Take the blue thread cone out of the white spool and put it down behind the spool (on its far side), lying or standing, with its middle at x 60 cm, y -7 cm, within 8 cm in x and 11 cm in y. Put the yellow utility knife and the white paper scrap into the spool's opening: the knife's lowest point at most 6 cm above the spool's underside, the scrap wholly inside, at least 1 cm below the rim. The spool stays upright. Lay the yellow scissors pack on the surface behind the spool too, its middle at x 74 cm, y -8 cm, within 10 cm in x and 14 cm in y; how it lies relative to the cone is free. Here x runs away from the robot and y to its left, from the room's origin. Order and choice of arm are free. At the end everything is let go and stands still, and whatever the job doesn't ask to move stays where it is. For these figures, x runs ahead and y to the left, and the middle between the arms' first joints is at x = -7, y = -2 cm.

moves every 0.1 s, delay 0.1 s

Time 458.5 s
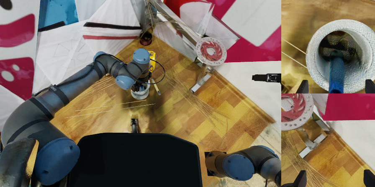C568 R640643327503587549600499497088 L504709346500600500572500569087

hold
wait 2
L500500499500500500460
L500500499500500500460
L501500500500500500460
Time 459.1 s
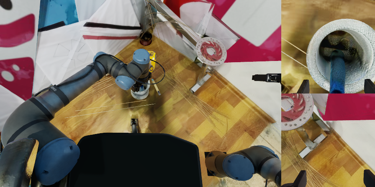C568 R640643327503587549600499497088 L504710346500600500572500569076

L501500500500500500460
L501500500500500500460
L500500500500500500460
L500500500500500500474
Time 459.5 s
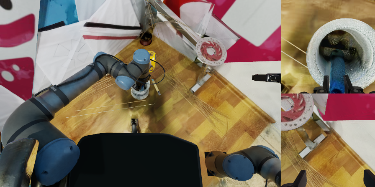C568 R640643327503587549600499497088 L504709346500600500572500569023

L500500500500500500480
L500501500500500500481
L500500500500500500481
L500500500
L499500500
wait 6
L501491502
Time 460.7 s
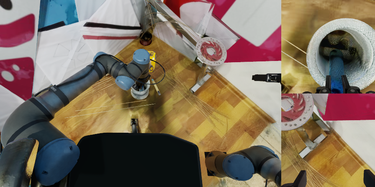C568 R640643327503587549600499497088 L504709346500600500572500569019

L502465506
L502433510
L500411510
L497414505
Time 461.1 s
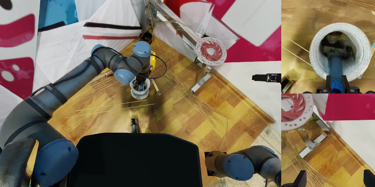C568 R640643327503587549600499497088 L505695348499600500572501569019

L496436501
L498468500
L499490501
L500498501
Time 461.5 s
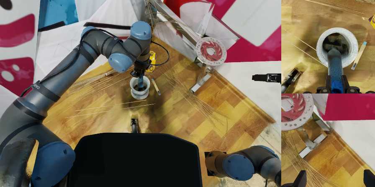C568 R640643327503587549600499497088 L503675348500600500572501569019

hold
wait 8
L504500522502500498490
L507502571506500494490
L507505615510500492490
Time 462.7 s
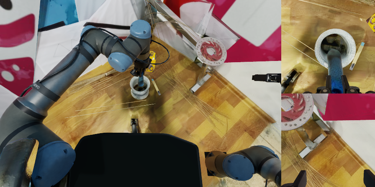C568 R640643327503587549600499497088 L504674353501600502572498569018

L502509609509500493490
L500507559505500497490
L499505516
L500503500
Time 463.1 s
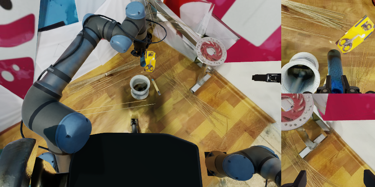C568 R640643327503587549600499497088 L506676384509599511572486568018

L500503499
L500503499
L500503499
hold
hold
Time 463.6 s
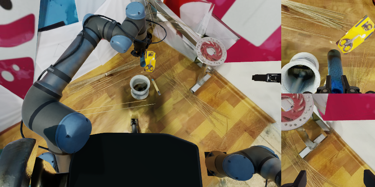C568 R640643327503587549600499497088 L505676384508599511572486568018

L504538506496500502490
L510608513490500507490
L509600511491500507490
L506594506492500507490
L501537501497500503490
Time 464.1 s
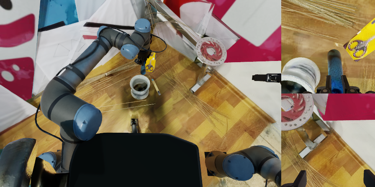C568 R640643327503587549600499497088 L508704387502600502572497569018

L501529501
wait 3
L500500500
hold
L500501500
L500502500
L500503500
L500503500
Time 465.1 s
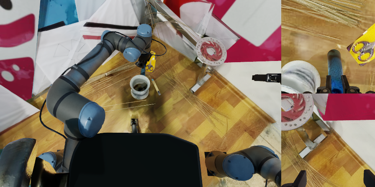C568 R640643327503587549600499497088 L508713387500600500572500569018

L500504500
L500504500
L500503500
L500503500
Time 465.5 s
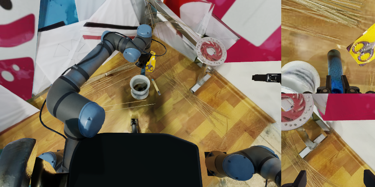C568 R640643327503587549600499497088 L508714387500600500572500569018

L500502500
L500502500
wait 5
L500500500500500500539
L500500500500500500539
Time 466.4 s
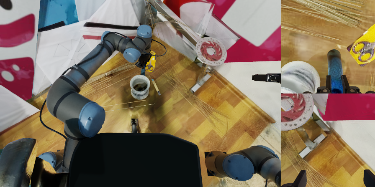C568 R640643327503587549600499497088 L508714387500600500572500569018

L500500500500500500539
L500500500500500500528
L500500500500500500514
hold
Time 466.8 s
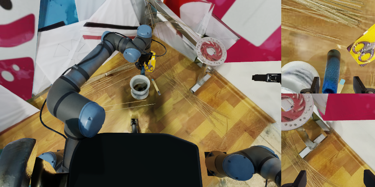C568 R640643327503587549600499497088 L508714387500600500572500569057

L500493500
L500487500
L500482500
L500481500
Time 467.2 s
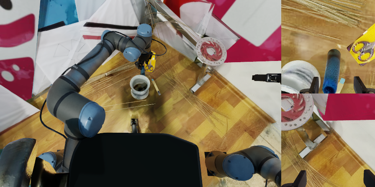C568 R640643327503587549600499497088 L508712387499600500572501569058

L500479500
L500479500
L500479500
L500480500
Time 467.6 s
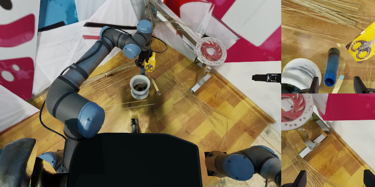C568 R640643327503587549600499497088 L508707387499600499572501569058

L500486500
L500492500
L500496500
L500496500
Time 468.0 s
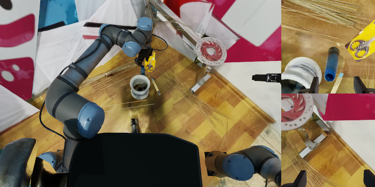C568 R640643327503587549600499497088 L508703387499600500572501569058

L500497500
L500498500
hold
hold
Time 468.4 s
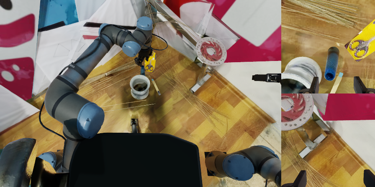C568 R640643327503587549600499497088 L508702387500600500572500569058

hold
L494499502500498500500
L477497506500491500500
L450495511500481500500
L423494514500471500500
L402493512501464500500
L386494505501457500500
